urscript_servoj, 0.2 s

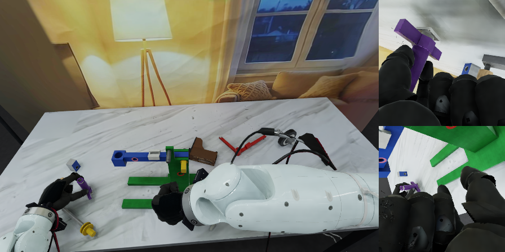R joints -30 -50 0 -123 -100 -38 17, 340 41 186, 49 -6 -87, 8 -99 12, 27, tips 14 -126 203, 26 -148 199, -1 -111 118, 8 -116 107, 22 -114 97. L joints 103 -69 -104 -80 50 -17 3, 458 364 51, 48 -72 -50, 82 57 -2, 19, tips -9 141 196, -1 158 187, -10 125 107, -2 127 93, 8 125 80. Camera 77 -4 704, 72 -1 -70, -4 -100 -2
servoj([-0.5208, -0.8676, 0.0073, -2.1488, -1.7424, -0.6578, 0.2992]) # right
rq_move(179) # right
set_thumb([0.014, -0.126, 0.203]) # right
set_index([0.026, -0.148, 0.199]) # right
set_middle([-0.001, -0.111, 0.118]) # right
set_ring([0.008, -0.116, 0.107]) # right
set_little([0.022, -0.114, 0.097]) # right
servoj([1.7893, -1.2048, -1.8202, -1.3876, 0.8701, -0.2956, 0.0567]) # left
rq_move(201) # left
set_thumb([-0.009, 0.141, 0.196]) # left
set_index([-0.001, 0.158, 0.187]) # left
set_middle([-0.010, 0.125, 0.107]) # left
set_ring([-0.002, 0.127, 0.093]) # left
set_little([0.008, 0.125, 0.080]) # left

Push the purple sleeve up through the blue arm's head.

rq_move(175) # right
set_index([0.026, -0.147, 0.199]) # right
servoj([1.7835, -1.2127, -1.8146, -1.3631, 0.8825, -0.2994, 0.0878]) # left
rq_move(255) # left
set_thumb([-0.010, 0.141, 0.196]) # left
set_index([-0.002, 0.159, 0.188]) # left
